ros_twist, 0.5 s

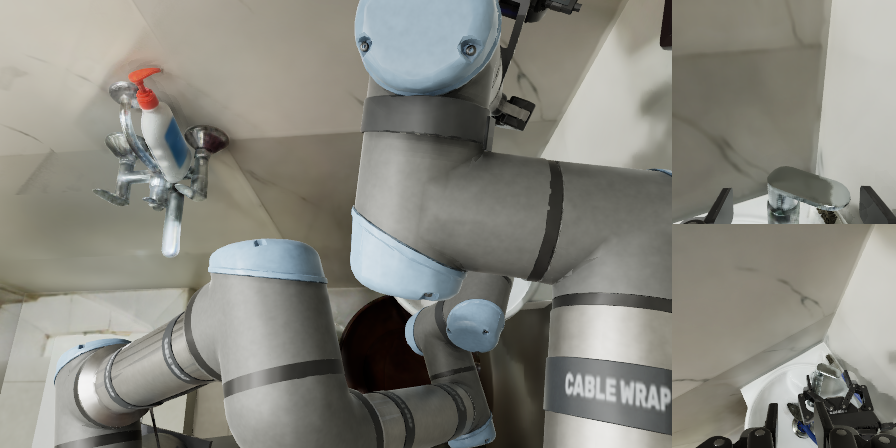R 532 -164 438, 47 -15 -87, -31 -95 0, 28. L 607 -281 90, 92 -18 -35, -19 -98 1, 85. Camera 190 -133 904, 34 18 -92, 20 -97 -12

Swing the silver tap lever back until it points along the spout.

right_twist: {linear: {x: 0.000, y: 0.000, z: 0.000}, angular: {x: 0.00, y: 0.00, z: 0.00}}
right_gripper: {position: 0.028}
left_twist: {linear: {x: 0.010, y: 0.013, z: 0.000}, angular: {x: 0.00, y: 0.00, z: 0.00}}
left_gripper: {position: 0.085}
